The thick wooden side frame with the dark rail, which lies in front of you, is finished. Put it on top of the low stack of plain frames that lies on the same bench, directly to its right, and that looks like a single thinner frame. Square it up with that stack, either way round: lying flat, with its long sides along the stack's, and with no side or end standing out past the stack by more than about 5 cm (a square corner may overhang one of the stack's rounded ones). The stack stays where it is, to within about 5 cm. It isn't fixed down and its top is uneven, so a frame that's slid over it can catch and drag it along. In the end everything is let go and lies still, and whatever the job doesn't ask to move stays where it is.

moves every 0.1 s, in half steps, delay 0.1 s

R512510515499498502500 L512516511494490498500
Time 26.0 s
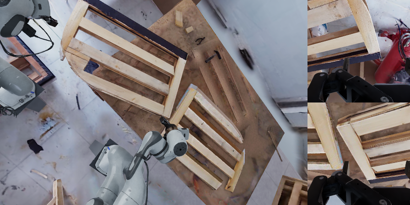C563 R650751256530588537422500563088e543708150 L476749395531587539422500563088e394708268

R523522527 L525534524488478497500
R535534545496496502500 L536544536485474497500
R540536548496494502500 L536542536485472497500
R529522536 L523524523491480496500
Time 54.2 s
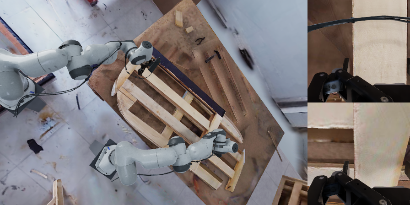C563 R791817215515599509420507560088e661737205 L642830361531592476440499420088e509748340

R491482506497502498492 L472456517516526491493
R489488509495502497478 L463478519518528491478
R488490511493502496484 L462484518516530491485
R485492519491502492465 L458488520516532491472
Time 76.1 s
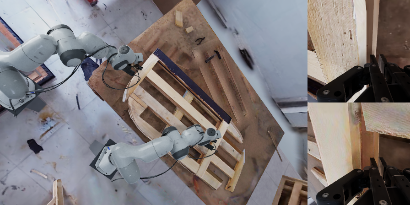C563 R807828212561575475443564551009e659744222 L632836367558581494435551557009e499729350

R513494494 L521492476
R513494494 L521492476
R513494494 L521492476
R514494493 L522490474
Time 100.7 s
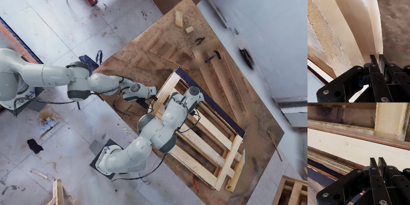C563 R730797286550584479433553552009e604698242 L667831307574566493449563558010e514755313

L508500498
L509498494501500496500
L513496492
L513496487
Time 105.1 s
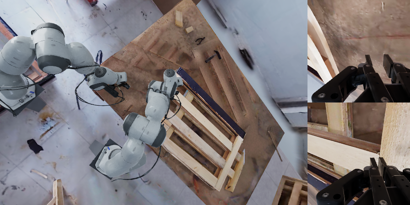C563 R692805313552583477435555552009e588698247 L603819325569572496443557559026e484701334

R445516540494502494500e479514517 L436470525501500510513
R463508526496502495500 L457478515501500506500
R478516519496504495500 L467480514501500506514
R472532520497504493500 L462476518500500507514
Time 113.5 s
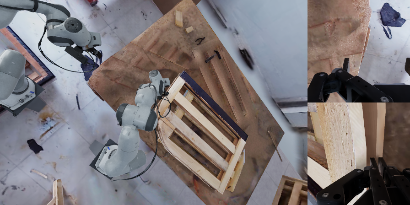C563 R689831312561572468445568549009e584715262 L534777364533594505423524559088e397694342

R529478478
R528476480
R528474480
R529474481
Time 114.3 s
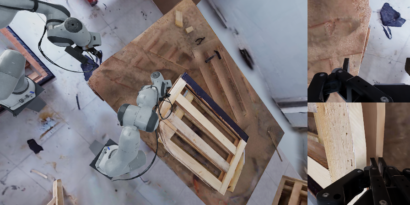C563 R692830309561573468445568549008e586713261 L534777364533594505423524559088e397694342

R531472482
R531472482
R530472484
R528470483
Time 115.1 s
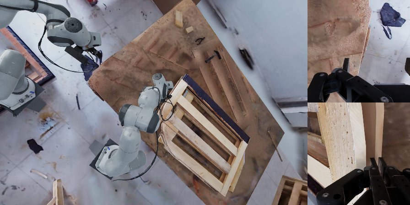C563 R694830307561573468445567549008e587712261 L534777364533594505423524559088e397694342

hold
R494504506
R497502505
R498502503
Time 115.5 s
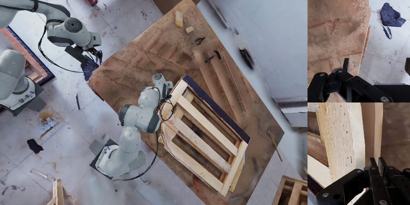C563 R694830307561573469444567549009e587712261 L534777364533594505423524559088e397694342

hold
hold
hold
hold
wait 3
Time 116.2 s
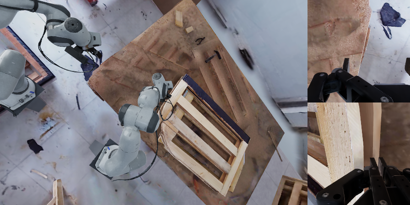C563 R694830307561573468445567549009e586713261 L534777364533594505423524559088e397694342

hold
R489506502
R479512506498500499500
R478526497498500496500
R483536489
R497534483498500496500
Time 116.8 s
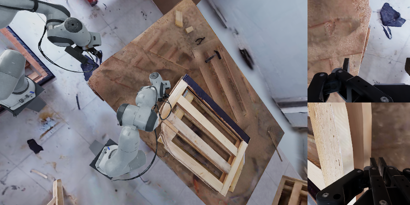C563 R690834307561572467445569548009e584715262 L534777364533594505423524559088e397694342

R506526484
R508508491
R509500494
R509494494
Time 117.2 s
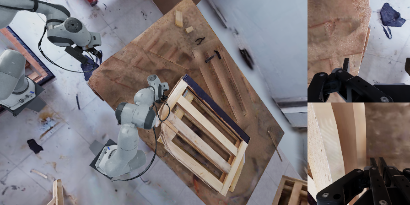C563 R691838305562571466447570548009e584718264 L534777364533594505423524559088e397694342

R507494493
R508494491
R512494489
R513492487
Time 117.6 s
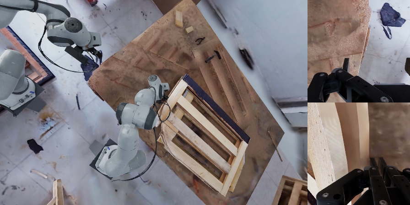C563 R692838304562571467446569548009e584717264 L534777364533594505423524559088e397694342

R517490485
R519490482
R523488479
R527486477
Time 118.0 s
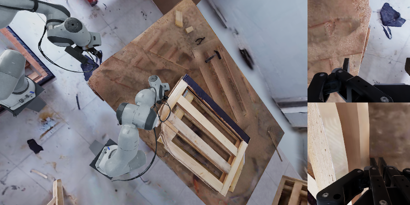C563 R692838304562572468445569548009e585716263 L534777364533594505423524559088e397694342

R528486476
R529486474
R527488474
R527488474
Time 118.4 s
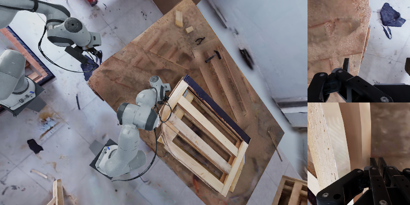C563 R693837303562572468446569548009e585716263 L534777364533594505423524559088e397694342

R527488474
R527488474
R527488474
R525488473
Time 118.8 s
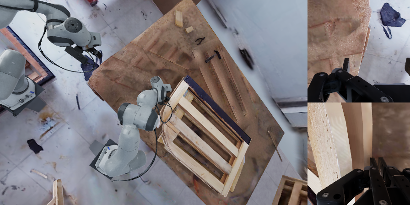C563 R695836302562572468446569548009e586715263 L534777364533594505423524559088e397694342

R525488473
R526488472
R528488473
R528488473
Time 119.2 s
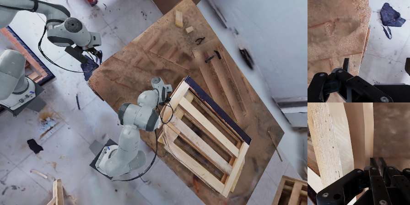C563 R696835301562572468446569548009e587715262 L534777364533594505423524559088e397694342

R527488474
R525488473
R525488473
R527488474
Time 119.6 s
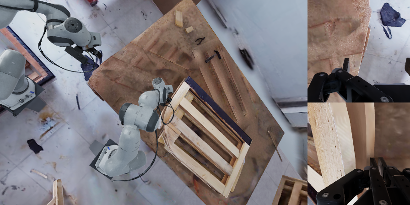C563 R698834300562572468446569548009e587714262 L534777364533594505423524559088e397694342

R527488474
R527490474
R525488473
R522492474
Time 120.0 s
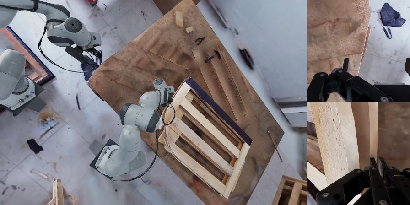C563 R700833298562571467446569548009e588714262 L534777364533594505423524559088e397694342

R500500500
R500500500
hold
hold
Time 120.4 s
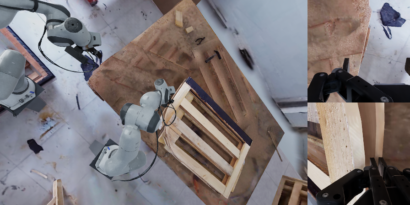C563 R702832297562571466446570547009e588714262 L534777364533594505423524559088e397694342

hold
R502500497
R505498496
R506498494
R510496492
R512496489
R515494488
R517492485
R521492483
R525490481
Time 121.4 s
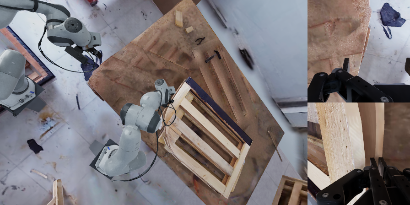C563 R702832297562571467446569548009e589714261 L534777364533594505423524559088e397694342

R527490477
R528488476
R528488476
R500500500500500500500
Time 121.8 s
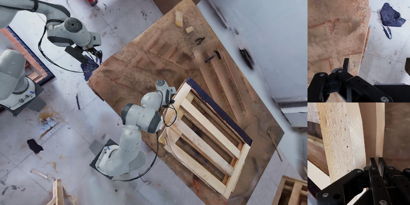C563 R703832296562572468446569548009e589713261 L534777364533594505423524559088e397694342

R500500500
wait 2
R502498497
R505496496
R506496494
R510494492
R511492491
R515490488
R516490487
R520488484
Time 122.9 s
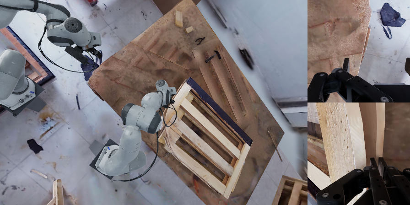C563 R703832296561572468445568549009e590713261 L534777364533594505423524559088e397694342

R522486481
R525484481
R526482479
R527482477
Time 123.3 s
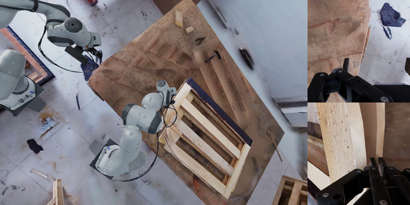C563 R704832296561573469445568549009e590713260 L534777364533594505423524559088e397694342

R526480479
R526478479
R528478480
R528476480
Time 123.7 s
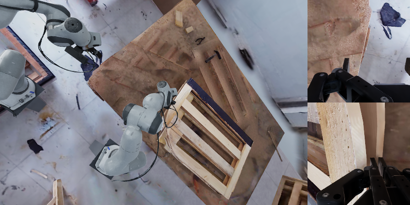C563 R705831294561573469444567549008e591712260 L534777364533594505423524559088e397694342

R527476482496502495500
R527474482496502495500
R527474482
R527474482
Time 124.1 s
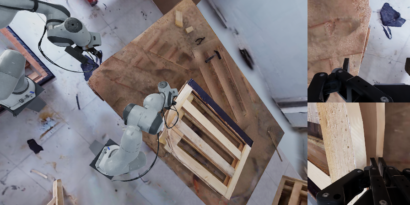C563 R706831293561572468445568549008e591712260 L534777364533594505423524559088e397694342

R528474480
R528474480
R532474478
R534472474
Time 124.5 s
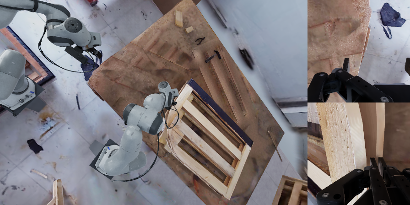C563 R707830293561572468445568549008e592712260 L534777364533594505423524559088e397694342

R535470473
R537470469495502497500
R530470479
R523472487
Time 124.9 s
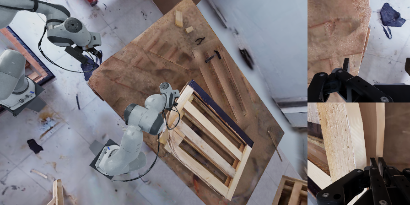C563 R709830291561572468445568548008e593712260 L534777364533594505423524559088e397694342

R521470490
R522470488
R522472488
R521474490
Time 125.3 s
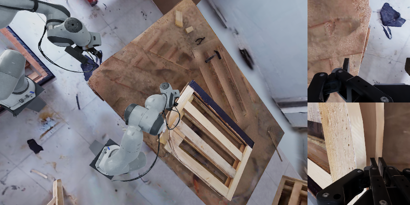C563 R709830291561572468445568548008e593712260 L534777364533594505423524559088e397694342

R519474489
R519474489
R519474489
R519474489
R519474489
R519474489
R519474489
R519474489
R519474489
R512488493
R501500498
R504508498
R505514496
R509508494
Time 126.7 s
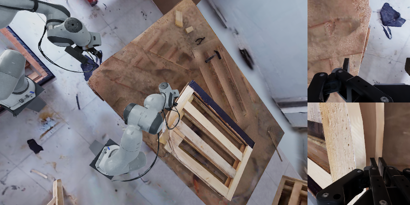C563 R709831290562571466446569548009e592713261 L534777364533594505423524559088e397694342

R507500497
R505496496
R509496494
R510494492
R514492490
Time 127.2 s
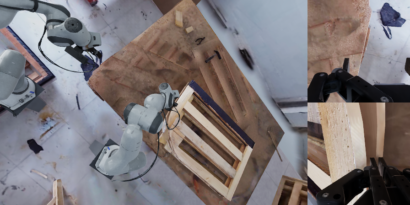C563 R710832290562571467446569548009e593714261 L534777364533594505423524559088e397694342

R516492487
R519490486
R521488483
R525488481
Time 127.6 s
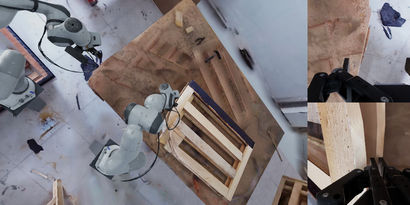C563 R710832290562572467446569548009e593713261 L534777364533594505423524559088e397694342

R526486479
R527486477
R500500500500500500500
R500500500
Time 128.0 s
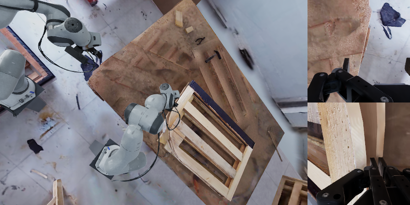C563 R711831290561572468445569548009e593713261 L534777364533594505423524559088e397694342

R492504504
R493502503
R495502504
hold
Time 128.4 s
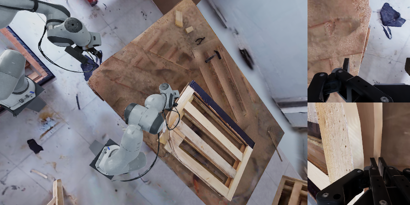C563 R710832290561572468445568548009e593713261 L534777364533594505423524559088e397694342

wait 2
R501498498
R504496498
R506494494
R506494494
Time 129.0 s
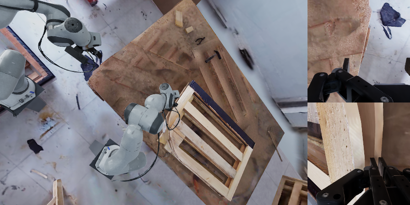C563 R710832290562572468445569548009e593713261 L534777364533594505423524559088e397694342

R506492494
R507490493
R511488491
R512486489
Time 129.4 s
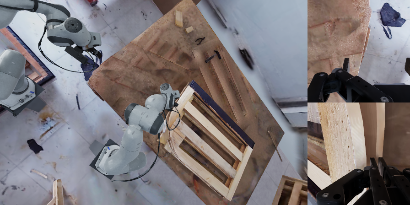C563 R711831290561572468445568548009e594713260 L534777364533594505423524559088e397694342

R514486486
R518484483
R519484482
R523482479498502496500
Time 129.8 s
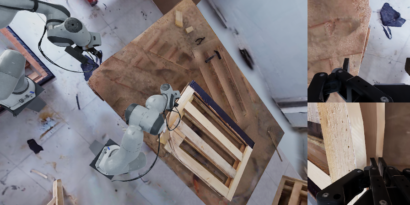C563 R711831290561573469444568548008e594712260 L534777364533594505423524559088e397694342

R524482478
R527480477
R528480480
R528478480
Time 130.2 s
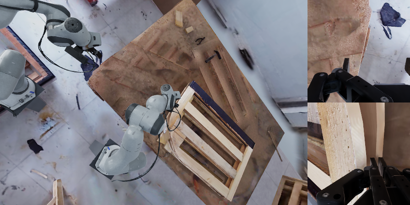C563 R712831289561573468444568548008e594712260 L534777364533594505423524559088e397694342

R527478482
R527476482
R527476482
R529476481
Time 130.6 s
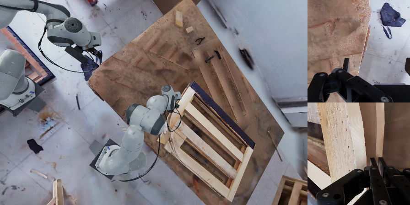C563 R713831287561573468445568549008e595712260 L534777364533594505423524559088e397694342

R529476481
R500500500500500500500
R500500500
R492504504
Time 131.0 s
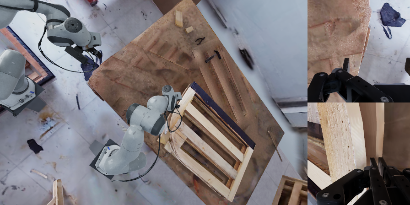C563 R713831287561573468444568548009e595712260 L534777364533594505423524559088e397694342

R495502504
R495500504
hold
hold
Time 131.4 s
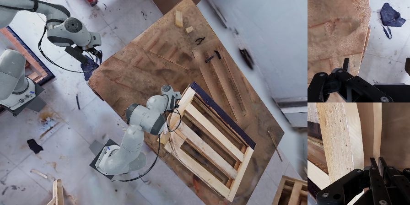C563 R713831287561573468444568548009e595713260 L534777364533594505423524559088e397694342

hold
R491506506
R481512514
R482522512498500496500
R492526504
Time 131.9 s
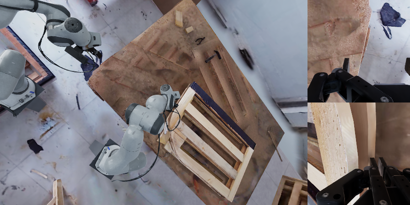C563 R710833289561573468445568548009e594713261 L534777364533594505423524559088e397694342

R508528496
R513524494498500499500
R513512494
R508502498
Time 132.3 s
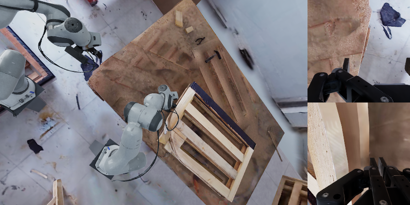C563 R711838288562571467446570547009e594718264 L534777364533594505423524559088e397694342

R505494496
R506494494
R508494491
R512494489
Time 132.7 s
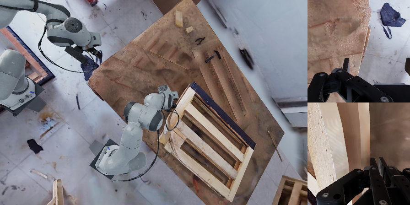C563 R712837288562571467446570547009e594718264 L534777364533594505423524559088e397694342

R514492486
R517490485
R521490483
R523488479
R526486479
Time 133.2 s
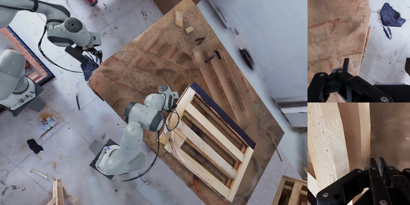C563 R712837288562572468445569548009e595717263 L534777364533594505423524559088e397694342

R527486477
R525486476
R525486476
R524486478
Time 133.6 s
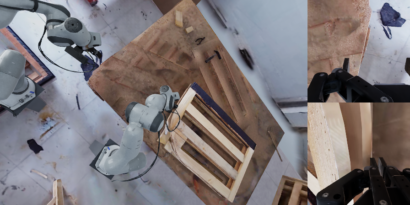C563 R714837287562572468445569548009e596717263 L534777364533594505423524559088e397694342

R525486476
R525486476
R525486476
R525486476
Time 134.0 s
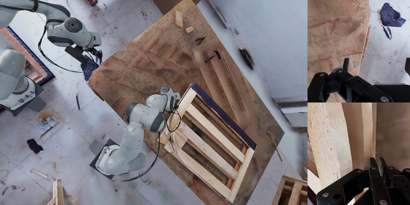C563 R715836286562572468445569548009e596717263 L534777364533594505423524559088e397694342

R525486476
R525484476
R525484476
R525486476
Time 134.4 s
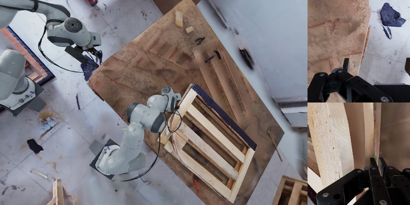C563 R717835285562572468445569548008e597716262 L534777364533594505423524559088e397694342

R525486476
R525486476
R525486476
R525486476
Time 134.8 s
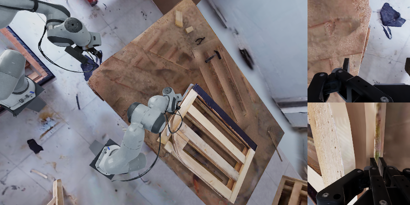C563 R718834284562572468445569548009e598716262 L534777364533594505423524559088e397694342

R524486478
R524486478
R524484478
R525484476
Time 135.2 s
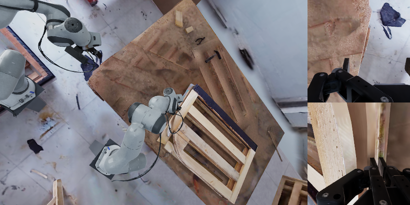C563 R720833283562572468445569548009e599716261 L534777364533594505423524559088e397694342

R525484476
R511496491
R508498491
R508498491
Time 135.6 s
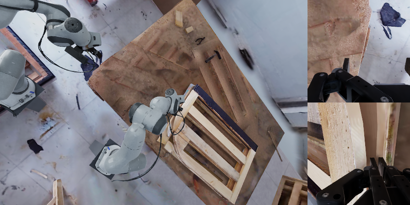C563 R722831281562571467446569548009e600715261 L534777364533594505423524559088e397694342

R508498491
R508498491
R508498491
R508498491
R508498491
R508498491
R508498491
R508498491
R508498491
R508498491
R487494506
R466492518
R439472534502500501500
R424456538505500503500
R430430526511498509510
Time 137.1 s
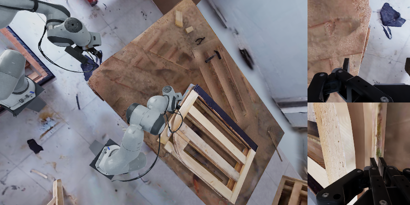C563 R714828286562572468445569548009e595711258 L534777364533594505423524559088e397694342

R440420515514496514510
R441414506517496518532
R436416503516496515523
R428424500514496514540
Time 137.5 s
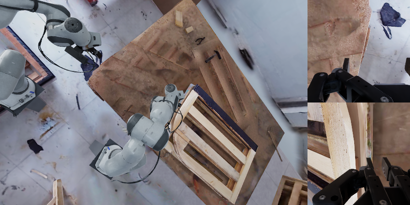C563 R703813290556579476439559553021e591696244 L534777364533594505423524559088e397694342

R425428494516494515536
R426426489516496515540
R427424487516496515537
R426424492516496515528
